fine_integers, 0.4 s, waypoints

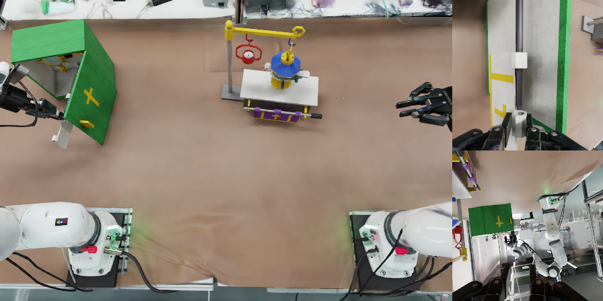R 306 -445 371, -10 97 -21, -99 -7 14, 24. L 361 605 234, -5 -59 -81, -8 -81 59, 18. Camera -38 26 1051, 32 2 -95, 0 -100 -2
30592,-44541,37142,-13687,14279,12656,2391,36149,60533,23380,25114,-1184,-319,1837

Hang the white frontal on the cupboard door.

30592,-44538,37156,-13688,14277,12658,2353,43324,59916,23420,25126,-1156,-334,1
